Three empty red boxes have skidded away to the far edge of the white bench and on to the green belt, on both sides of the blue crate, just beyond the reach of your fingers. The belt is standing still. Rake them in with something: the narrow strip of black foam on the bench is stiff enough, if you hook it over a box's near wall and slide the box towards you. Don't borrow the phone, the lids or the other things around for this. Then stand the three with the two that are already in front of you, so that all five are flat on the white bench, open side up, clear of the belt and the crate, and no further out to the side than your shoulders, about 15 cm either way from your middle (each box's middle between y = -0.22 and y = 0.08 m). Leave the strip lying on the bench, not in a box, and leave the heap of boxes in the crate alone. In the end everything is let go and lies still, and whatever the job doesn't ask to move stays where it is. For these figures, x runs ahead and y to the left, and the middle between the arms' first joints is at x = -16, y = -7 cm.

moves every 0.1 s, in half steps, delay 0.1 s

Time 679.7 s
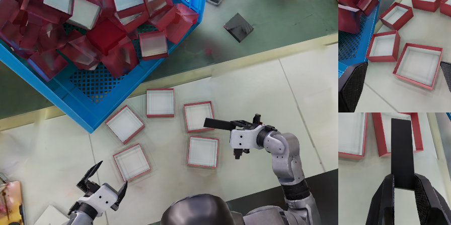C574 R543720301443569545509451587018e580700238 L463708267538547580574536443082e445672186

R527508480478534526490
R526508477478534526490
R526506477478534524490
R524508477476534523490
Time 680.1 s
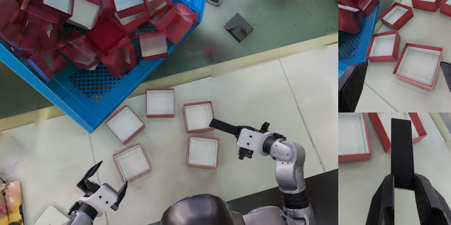C574 R546721298442566548531464588018e579702233 L463708267538547580574536443082e445672186

R522508476476534523490
R522508476476534525490
R520506474476534525490
R520506474476534525490
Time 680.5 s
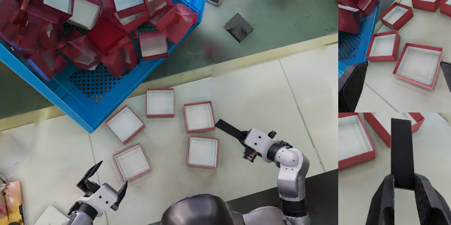C574 R550723294443564551555483582018e575703228 L463708267538547580574536443082e445672186

R515522479479528520490
R512534482484522515490
R509540486487514511490
R507536489492508506490
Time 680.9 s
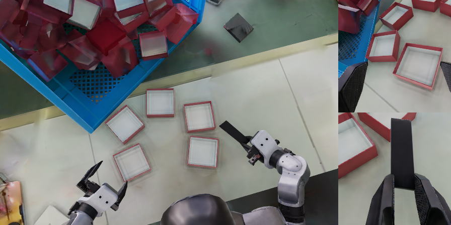C574 R552726292444563553566496575018e573705226 L463708267538547580574536443082e445672186

R504532493495502503490
R501526494
R501522494
R502520492
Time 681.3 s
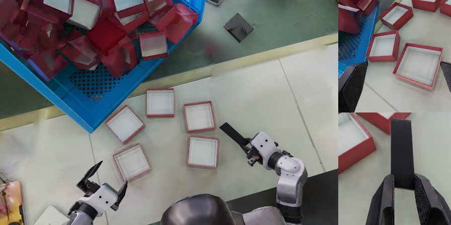C574 R552730292443563553568499573018e571705224 L463708267538547580574536443082e445672186

R502520492
R504520493
R504520493
R504514493
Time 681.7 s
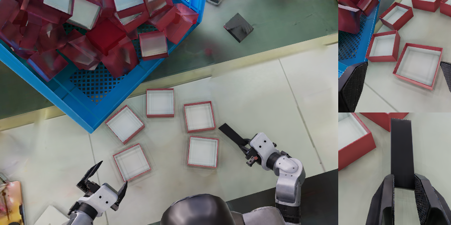C574 R552733292443563553568499574018e570706224 L463708267538547580574536443082e445672186

R504510493
R504506493
R504506493
R504506493
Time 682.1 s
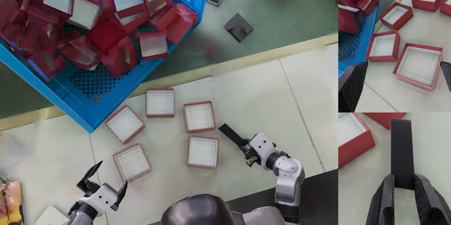C574 R552734292443563553568499574018e570706224 L463708267538547580574536443082e445672186

R504506493
R504506493
R504506493
R504504493
R501504494
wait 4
R500514498498500500508
R500528500
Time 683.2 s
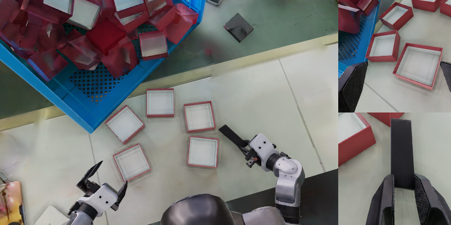C574 R552734291443563553568500574018e570706223 L463708267538547580574536443082e445672186

R500524500500500500527
R500512500500500500527
R500502500502500500517
hold
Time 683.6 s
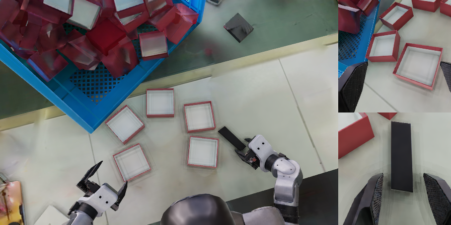C574 R552738291443564553568500573044e569706223 L463708267538547580574536443082e445672186

hold
hold
hold
R502474500
R502446500
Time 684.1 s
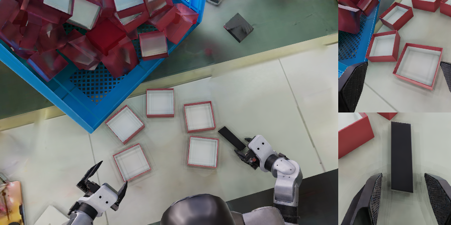C574 R552737291444563553568499573045e570706223 L463708267538547580574536443082e445672186

R511424505500500500536
R517416506500500500536
R523418507500500502523
R525420508500500502505
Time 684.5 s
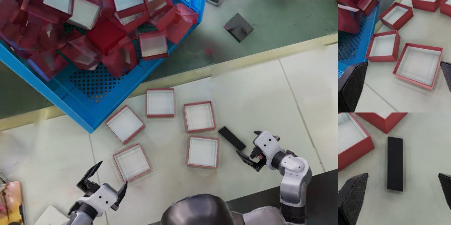C574 R554726292444564553568499573079e574704225 L463708267538547580574536443082e445672186

R518448504
R508474502
R500494498
R500496500
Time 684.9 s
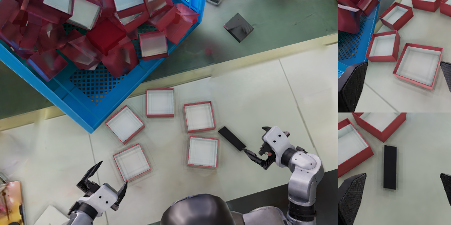C574 R557718292444564552568499573081e578702228 L463708267538547580574536443082e445672186

R500496500
R500496500
R500496500
R500496500
R500496500
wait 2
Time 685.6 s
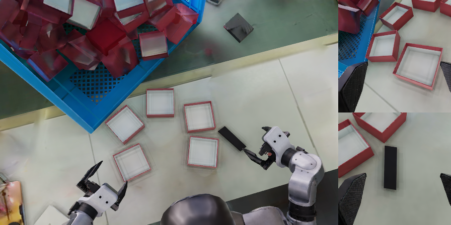C574 R557718292444564553568499573081e578702228 L463708267538547580574536443082e445672186

hold
hold
hold
hold
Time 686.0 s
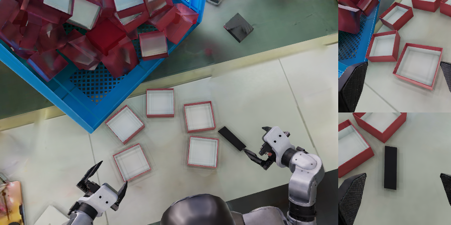C574 R557718292444564553568500573081e578702228 L463708267538547580574536443082e445672186

hold
hold
hold
hold
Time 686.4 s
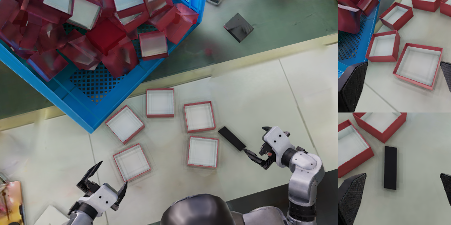C574 R557718292444564553568499573081e578702228 L463708267538547580574536443082e445672186

hold
hold
hold
hold
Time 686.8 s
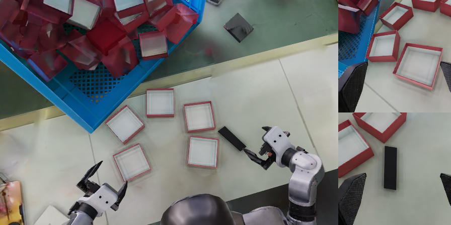C574 R557718292444564553568499573081e578702228 L463708267538547580574536443082e445672186

done
